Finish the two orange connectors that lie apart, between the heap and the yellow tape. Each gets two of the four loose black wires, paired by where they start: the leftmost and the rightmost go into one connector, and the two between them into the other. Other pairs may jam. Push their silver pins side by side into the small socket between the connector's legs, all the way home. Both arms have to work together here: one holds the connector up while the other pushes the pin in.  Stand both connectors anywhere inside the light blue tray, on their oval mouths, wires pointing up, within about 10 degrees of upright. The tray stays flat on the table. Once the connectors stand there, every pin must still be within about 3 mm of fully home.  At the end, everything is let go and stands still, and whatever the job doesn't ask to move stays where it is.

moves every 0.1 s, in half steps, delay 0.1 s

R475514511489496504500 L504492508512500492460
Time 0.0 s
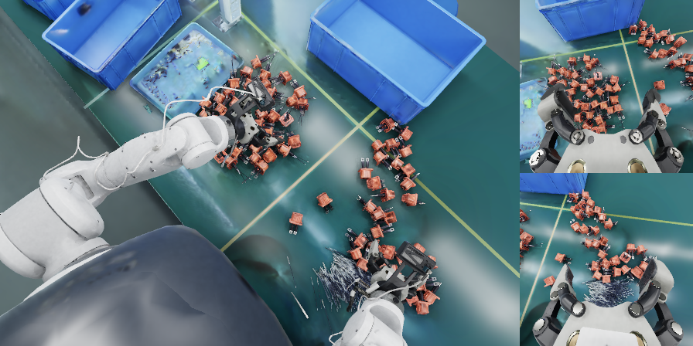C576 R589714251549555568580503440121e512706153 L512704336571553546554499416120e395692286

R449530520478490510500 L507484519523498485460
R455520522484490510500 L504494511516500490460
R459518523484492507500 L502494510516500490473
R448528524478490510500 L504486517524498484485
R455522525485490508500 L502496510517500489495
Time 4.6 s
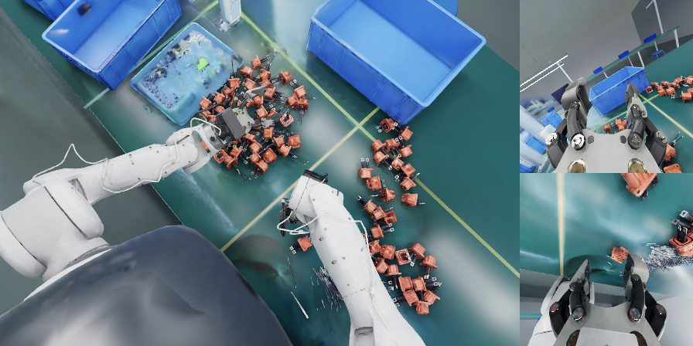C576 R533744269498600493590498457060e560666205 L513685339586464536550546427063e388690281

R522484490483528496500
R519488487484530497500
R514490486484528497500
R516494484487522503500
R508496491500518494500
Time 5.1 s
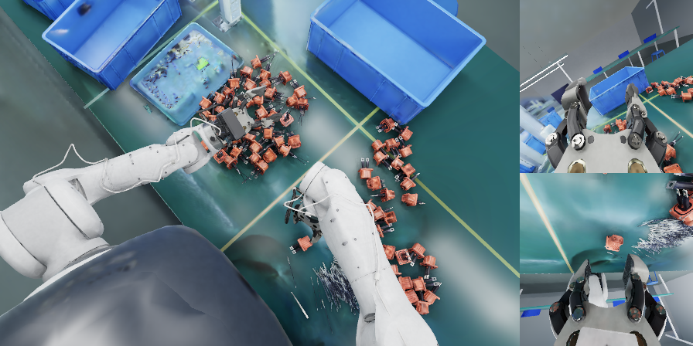C576 R536741265495597478577490437060e560656211 L513685339586464536550546427063e388690281

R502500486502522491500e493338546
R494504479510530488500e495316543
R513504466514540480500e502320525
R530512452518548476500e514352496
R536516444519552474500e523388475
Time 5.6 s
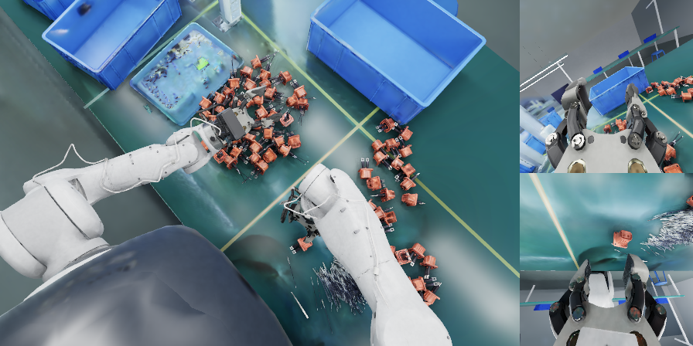C576 R531741266490598485572496430060e562642213 L513685339586464536550546427063e388690281

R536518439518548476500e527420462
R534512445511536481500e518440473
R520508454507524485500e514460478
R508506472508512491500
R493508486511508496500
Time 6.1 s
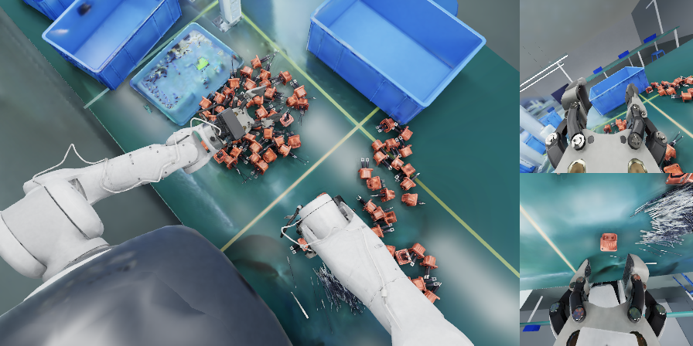C576 R536744258501600496553497415060e565630209 L513685339586464536550546427063e388690281

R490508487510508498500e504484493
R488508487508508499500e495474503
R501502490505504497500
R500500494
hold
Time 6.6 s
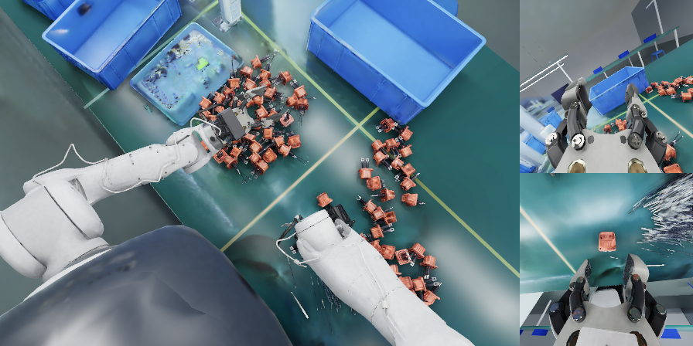C576 R535746256503600504548502412060e566628207 L513685339586464536550546427063e388690281

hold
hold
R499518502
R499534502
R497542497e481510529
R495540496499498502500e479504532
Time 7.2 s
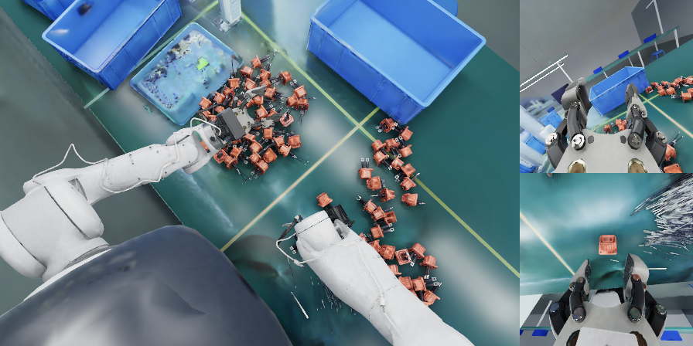C576 R534751257502600505547503412060e565630209 L513685339586464536550546427063e388690281

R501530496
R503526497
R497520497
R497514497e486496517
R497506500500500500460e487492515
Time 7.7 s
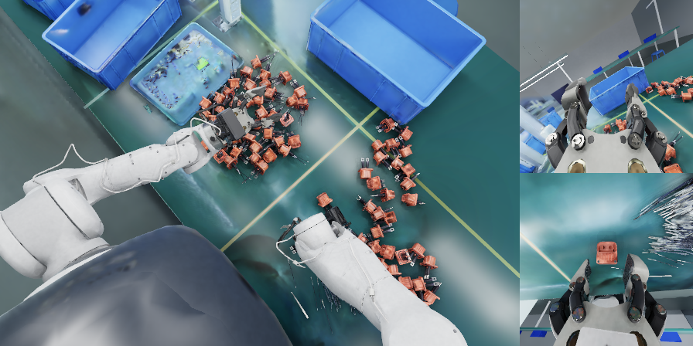C576 R535756256502600504548503412060e563631212 L513685339586464536550546427063e388690281

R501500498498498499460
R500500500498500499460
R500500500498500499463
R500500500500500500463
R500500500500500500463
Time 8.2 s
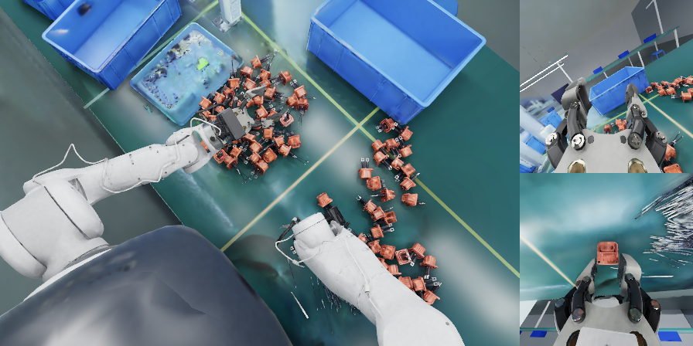C576 R535757256503600504548502412037e561630214 L513685339586464536550546427063e388690282

R500490500 L500502482508510496500
R500480500 L500504463518518494500
R499454502 L499510460519520495500
R499432504502500501490 L498510462519520495500
R500450506 L500506479513512497500
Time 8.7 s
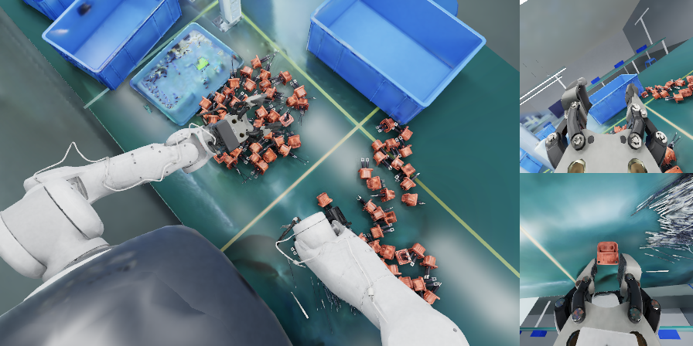C576 R535751256503600503548501412037e562626213 L513685332587456521544553427063e388689283

R498452514508498509490e500454484 L501506480511512496500
R492440519513498516490e506450471 L500504466515516494500
R505448519511498509490 L499508476513512497500
R499450523514498514490 L499506476513512497500
R491440529520498522490 L500504469517516496500
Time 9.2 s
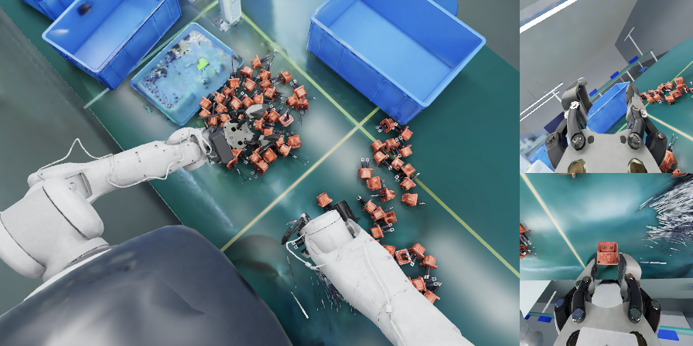C576 R534738259494599511549513414037e564616206 L512687324587451505537560429063e390689285

R499450526516500516490 L501504477513512497500
R497450526516498516490 L500504479513512497500
R490440531519496521490 L499506467515516494500
R499450526516500516490 L501506477512512495500
R498450527516500516490e518504460 L501504477514512496500
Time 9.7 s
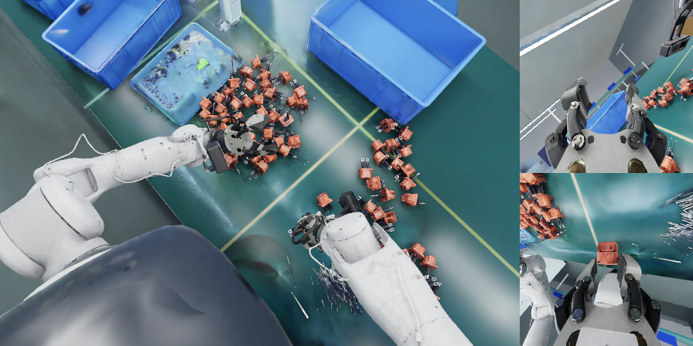C576 R532724267476593526546535419037e568612195 L512688316584448486531568433063e393690288

R493440530520498522490e520510454 L500504469517516496500
R495452527517498517490 L498504477511512496500
R498452524516498516490 L500504479512512495500
R493438530520498522490 L499504467517516496500
R501450527516500516490 L502502476513510497500
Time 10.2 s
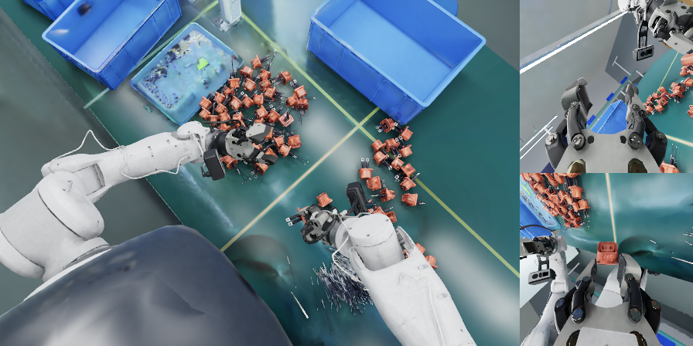C576 R529710274459582539540555427037e571613187 L511690308579447468525575439063e397690291

R499452526516498516490 L499504476512512495500
R493438530520496522490e513522475 L499506467516516493500
R499452526514500517490e512522479 L502504479511512496500
R497456526514500517490 L509498476510508498500
R492450525516498519490 L514496470510508498500
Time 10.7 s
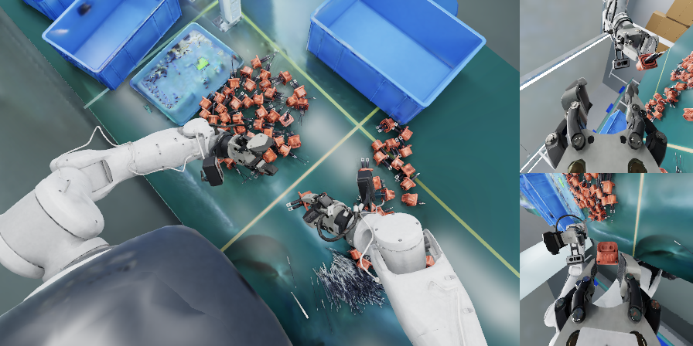C576 R529699280448571548533568435037e573615182 L511691302573449455522580444063e400690293

R498452524514498517490 L514494470508508496500
R498474514508500509490 L509494484504506498500
R498480512508500506490 L513492488e505494512
R495476512508498509490 L519490484e507496511
R497474513508498509490 L520490483
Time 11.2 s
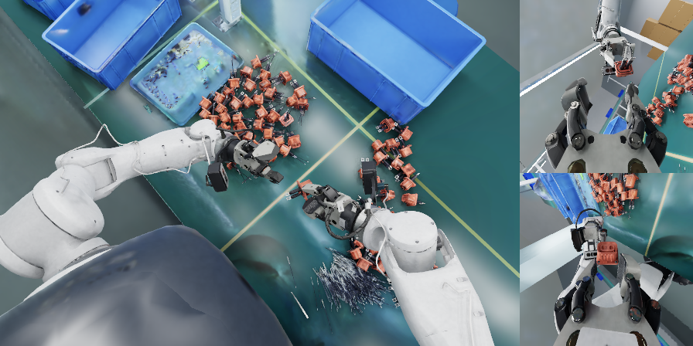C576 R527689284439559553526578443037e574618181 L515690296571450450521582447063e403690295

R498480512506500508490e505516494 L516490487
R498482509505500507490e505516494 L512490489
R498486506505500507490 L512492489
R499486507505500507490 L512494489
R499486507505500507490 L511494491
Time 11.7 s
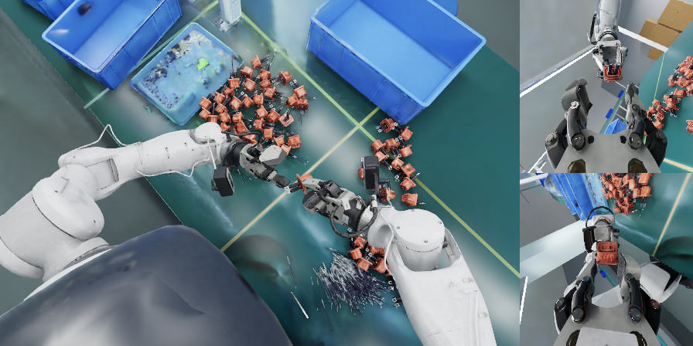C576 R527685286436553556521582447037e575620180 L519688293571450450521582447063e404690295

R499486507505500504490 L511494491
R497490503 L507494495
R499494502 L503496497
hold
hold
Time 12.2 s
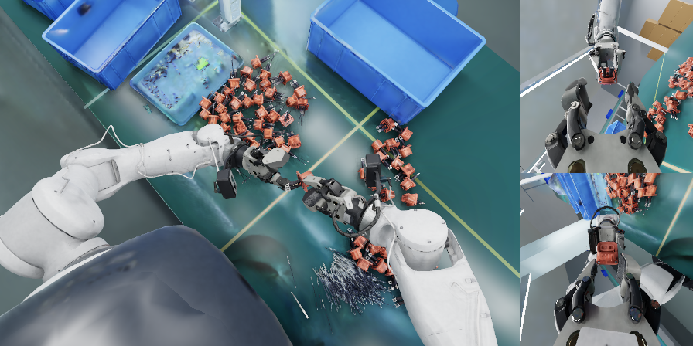C576 R527684287435551557520583448037e575621180 L520688292570450450521582447063e405691295

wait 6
L515492492
L528484482498498499500
L530480480
L525482482
L517486489
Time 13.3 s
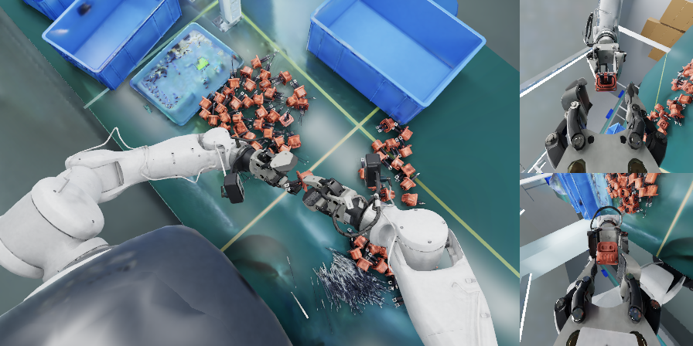C576 R527683287435551557520583448037e575621180 L525685289571449451521582447063e407692294

L509490492
L503496497500500500460
L501498498500500500460
L500500500500500500460
L500502500500500500460
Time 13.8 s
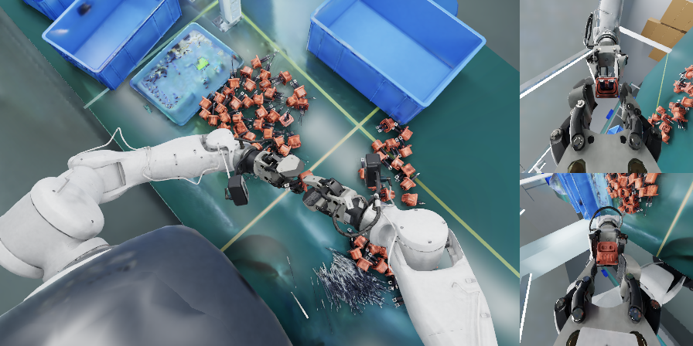C576 R527683287435551557520583449037e575621180 L527683288571449451522582447042e408692294

L500502500500500500460
L500502500500500500460
R500502500500500500519
R500500500500500500519
R500500500500500500517
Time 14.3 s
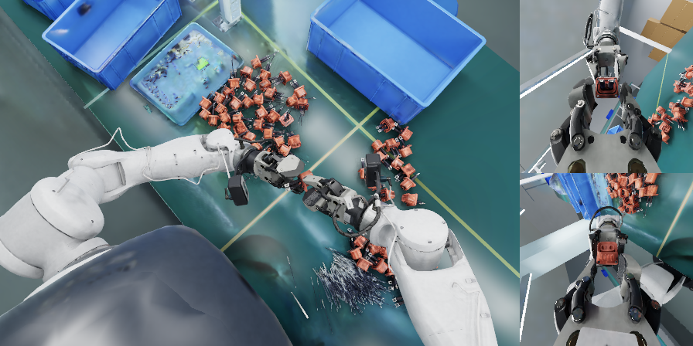C576 R527683287435551557520583449044e575621180 L527683288571449451522582447042e408692294

hold
hold
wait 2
R519488484
R536474470
R543490458499494492500
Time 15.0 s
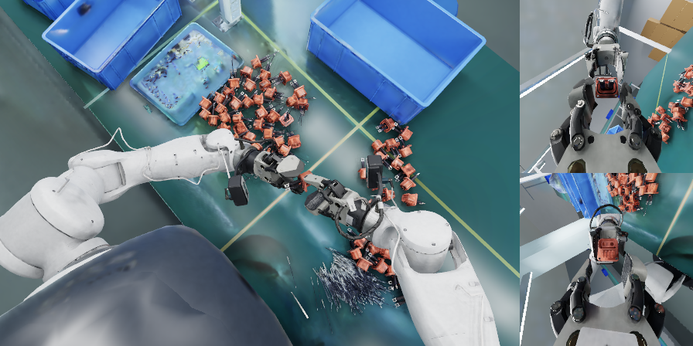C576 R528682285434550556520584449055e575620178 L527683288571449451521582447042e408692294

R535512449499488486500
R525534448499486483500e503506471 L505500504499496502490
R518544447499482483500e504512477 L508500506497492500490
R508540457499484486500 L507500504498492499490
R509542455499484486500 L507502504498492499490
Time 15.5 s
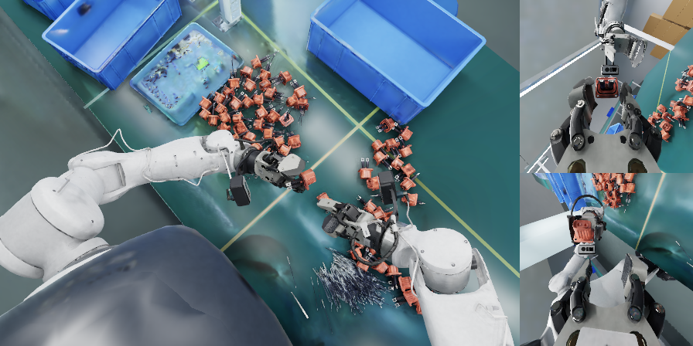C576 R536687273435559548537579452055e575620171 L528684289572449454523581447042e408693293

R510548448499482483500 L508500506497490500490
R512544455499486483500 L508500506497492500490
R509542455499484483460 L507500504497492500490
R510546451497482482460 L508502506497490500490
R510542454497484485468 L506502505498492499490
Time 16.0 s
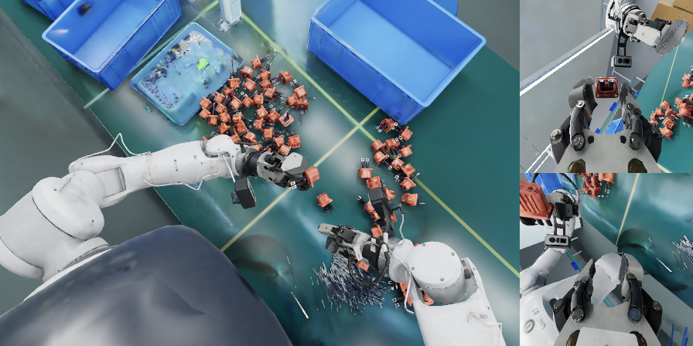C576 R538699261439570538556572458034e575620168 L530684290576448461527580447042e408694291

R510542454499484483487e503512481 L508502506498492499490
R513546451500482482500e502514479 L509502508497490500490
R506542455499484486500 L508502506497492500490
R507544454497484485500 L507500504497492500490
R508548450499482483500 L508502506497490500490
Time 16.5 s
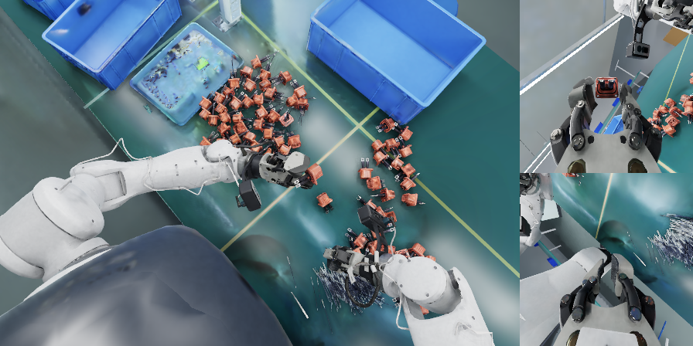C576 R542712247446580526574560469012e576622164 L532685292579447468532579448042e408695288

R509540455499484486500 L506500505498492499490
R509542455497484485500 L508500506498492499490
R511546452498482480500 L509502508497490500490
R509542455500484484500e501514480 L508504506497492500490
R509540455500484484500e501516477 L507502504497492500490
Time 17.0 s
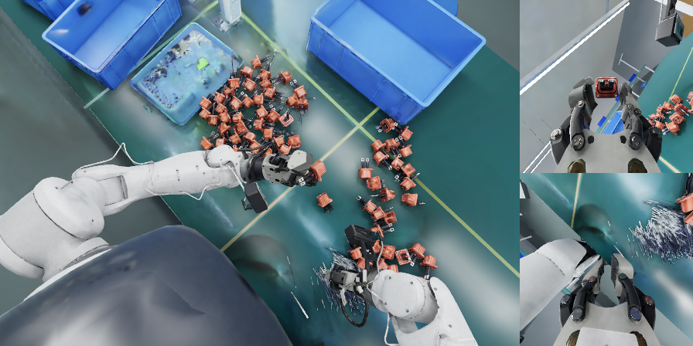C576 R545722236455588518585548480012e575622162 L534685293580446475536578449042e409696286

R508546450499482483500 L509502508497490500490
R505542454499484486500 L506500505497492500490
R505544454499484486500 L506500505498492499490
R508548450499482483500 L508500506498490499490
R506544453497486485500 L508502506497492500490
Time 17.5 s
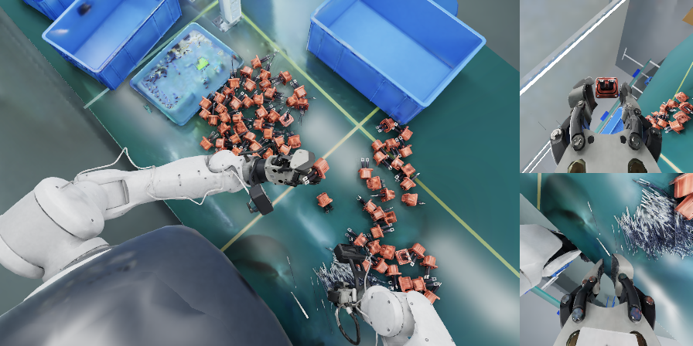C576 R549733225467594512594534494012e575624158 L536685295582445482541577451042e410697284

R506544453497486485500 L503502503
R508548450499482483500
R506544453497484485500e500520484
R504544451496484486500e500522484
R504544451499484486500
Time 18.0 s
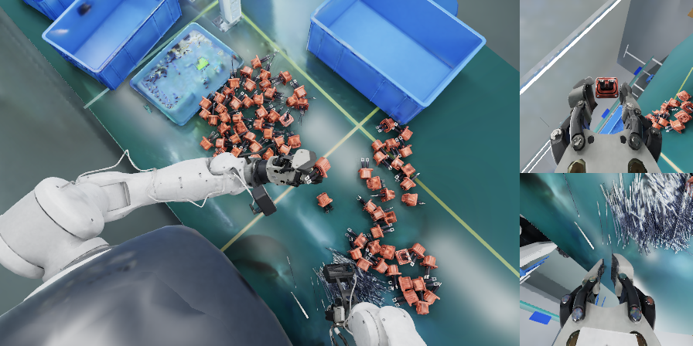C576 R552744213481598507598518509012e575627155 L537685295582445485542576451042e410698283

R505542454499486486500
R499524470498492493500
R498520477498492496500
R502522479499492492500
R501522474498492493500
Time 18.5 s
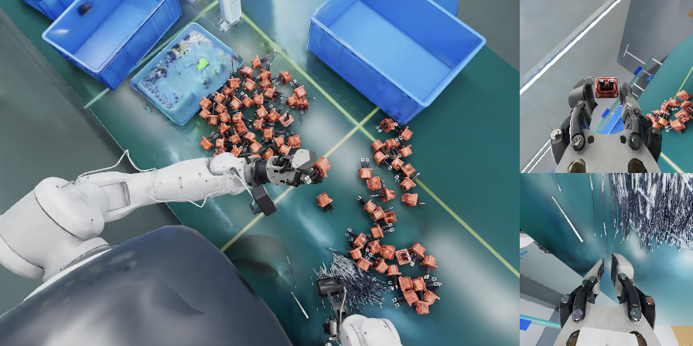C576 R555753205492600504598507519012e575630154 L537685295582445485542576451042e410698283

R498518480498494496500
R500514484500496494500
R500512487501496496500
R499512486500496497500
R500512487500496497500
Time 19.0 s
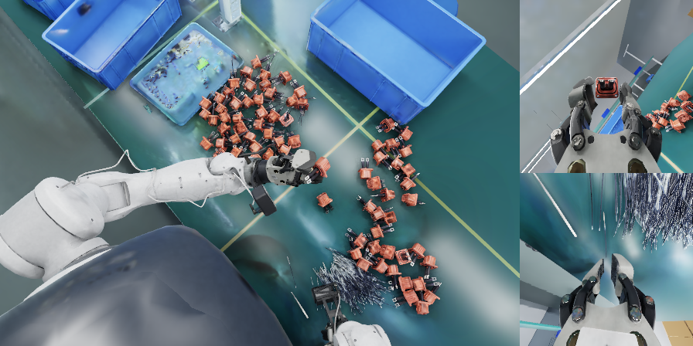C576 R555756202495600504597503524012e575631154 L537685295582445485542576451042e410698283

R500512487500496497500
R499508492
R497504495
hold
hold
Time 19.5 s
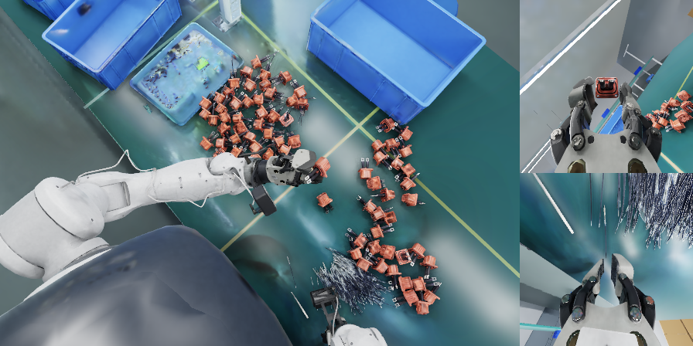C576 R555758200497600504597502525012e576632155 L537685295582445485542576451042e410698283

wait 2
R498512499
R497520500
R498520499498498499500
R499512502
R500512503
R502514504
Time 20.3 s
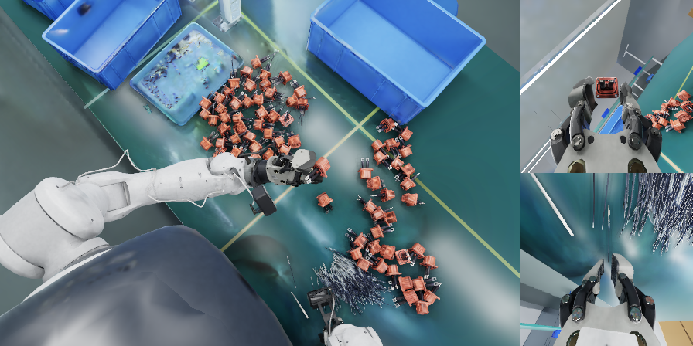C576 R554761199497600503596502526012e576634157 L537685295582445485542576451042e410698283

R502514501
R502512501
R502512501
R503506503
R502502501
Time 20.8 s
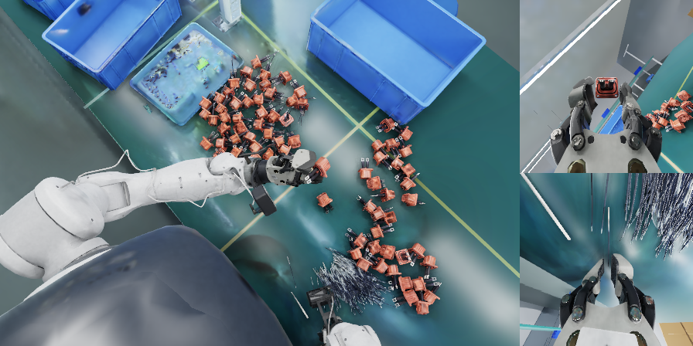C576 R555764199497600503596502526011e576635159 L537685295582445485542576451042e410698283

R502498501
hold
R502500501500500500488
R502502501500500500488
hold
hold
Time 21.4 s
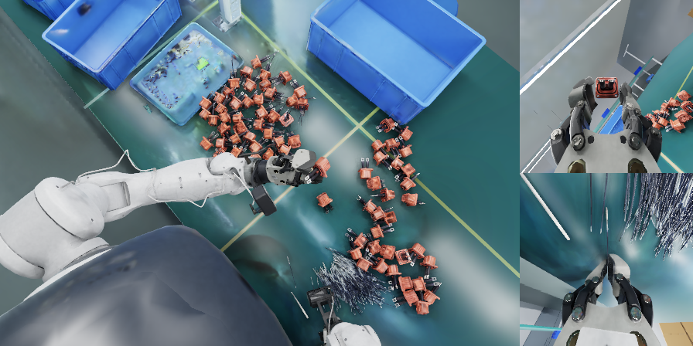C576 R555764199497600503596502526000e576635159 L537685295582445485542576451042e410698283

R500490500
R500478500
R499450504502502501500
R499428507
R492420535504512511500
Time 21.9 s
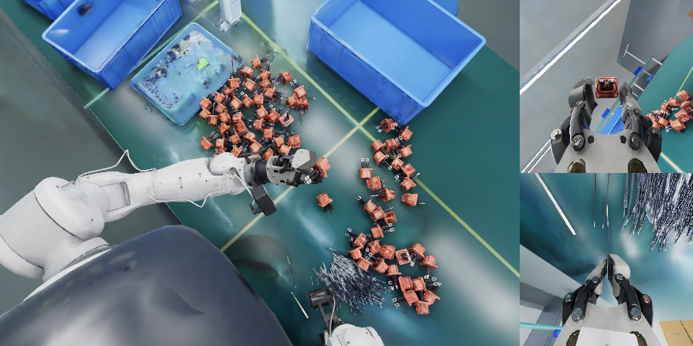C576 R554757199497600503597503526000e576632155 L537685295582445485542576451042e410698283

R484420557505522519500
R487420575506526521500e492492478
R484422575506526521500e496498486
R484424575508526522500
R482424574506526524500
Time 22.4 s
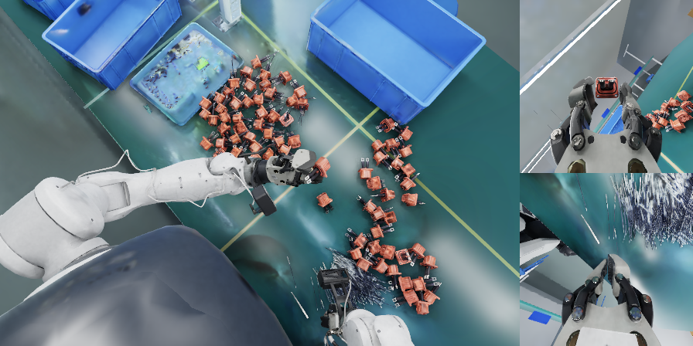C576 R548738213479597508598521506000e574627150 L537685295582445485542576451042e410698283

R484424575505526522500
R484424575506526521500
R484424572506526521500e502500510
R484424572505526522500e502504510
R479426571503526524500
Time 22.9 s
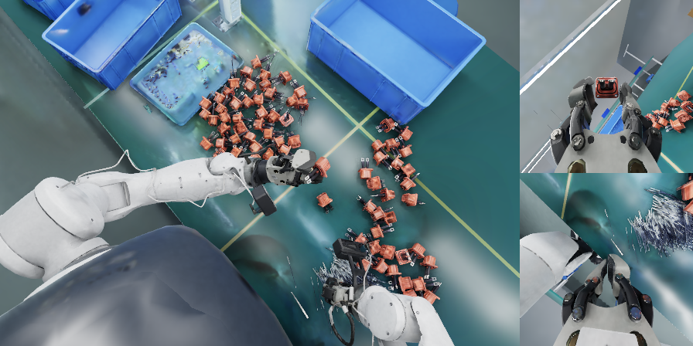C576 R541719232461590519589542483000e574625152 L537685295582445485542576451042e410698283

R480426570505524522500
R479426569505524522500
R479426571505526522500
R479426571506526524500
R479426571505526525500e504512517
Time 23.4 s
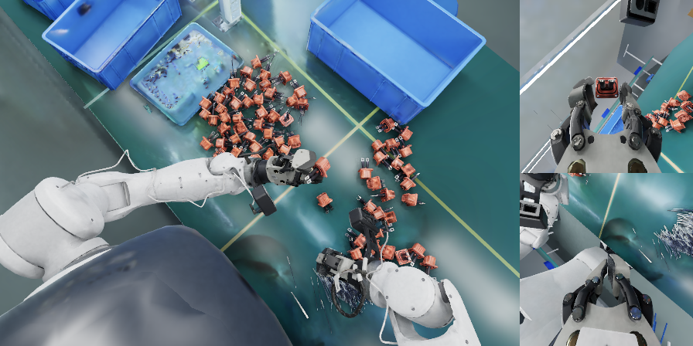C576 R534697252447577535569563464000e575625157 L537685295582445485542576451042e410698283

R479426569503526524500e506516518
R476424572506526524500
R475432570505524522500
R473442566503522521500
R474476549503512513500
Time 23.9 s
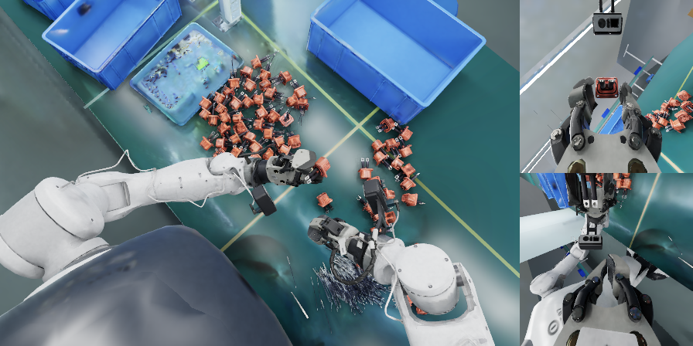C576 R528681268442565549546576453000e576626162 L537685295582445485542576451042e410698283

R478506529
R482516519
R484512516e503516515
R487508512502502501500e501516511
R489508509
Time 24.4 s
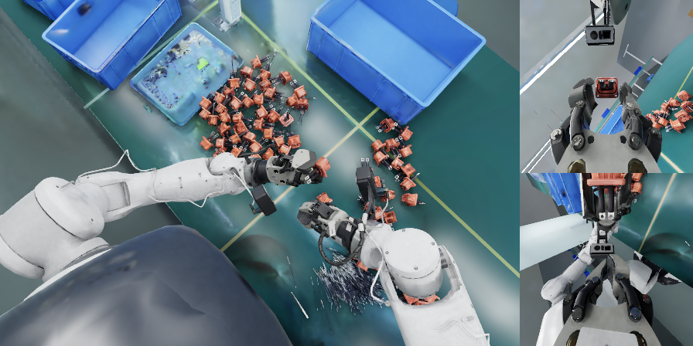C576 R524682275442563552541578453000e577628168 L537685295582445485542576451042e410698283

R489506507
R489506509
R489506509
R494504508
R496500505
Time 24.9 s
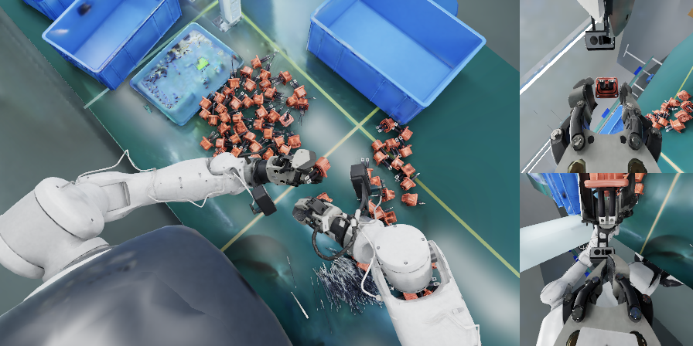C576 R521684277442562553541578452000e577630170 L537685295582445485542576451042e410698283

hold
hold
hold
R518498476500496497514
R536498452499490492512
R533498460498492493509
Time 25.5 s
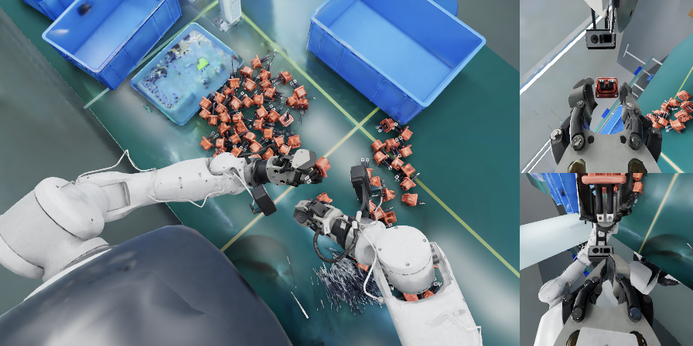C576 R525684273442564550545577454010e577629168 L537685295582445485542576451042e410698283

R521518463498490490500
R517542454497484485500
R518552447496482483500
R510532466498490490500e499512486
R510532466498490490500e500514484
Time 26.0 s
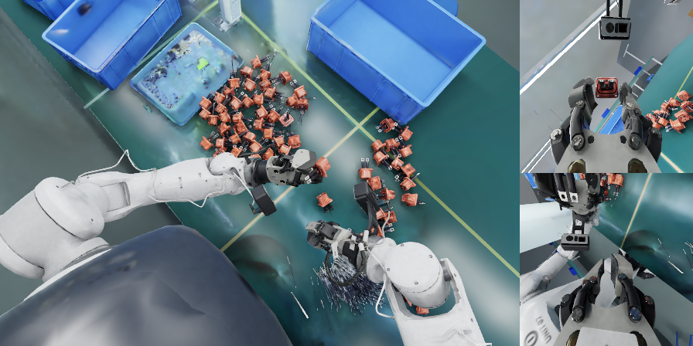C576 R529691264444571543557571458011e576628163 L537685295582445485542576451042e410698283

R512542455496484486500
R515550448496480483500
R510532466498488490500
R510532466498490490500
R515544455497484485500
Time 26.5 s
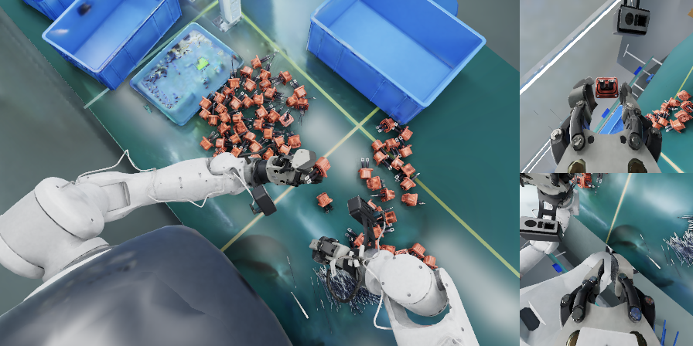C576 R533701255448578535570563465011e576630159 L537685295582445485542576451042e410698283

R515552448496482483500
R510530466496488492500
R508530465496488492500
R516542456497484485500e498516480
R517552446496482483500e497518476
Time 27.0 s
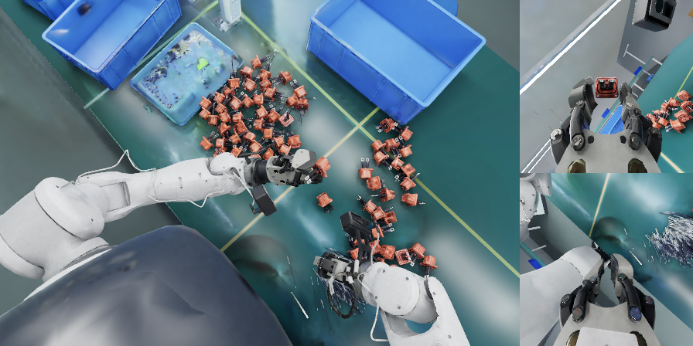C576 R537711244454585527581552474011e576631156 L537685295582445485542576451042e410698283

R506532465498490493500
R506532465496490492500
R515544455497484485500
R515552445496482483500
R507532464496488492500
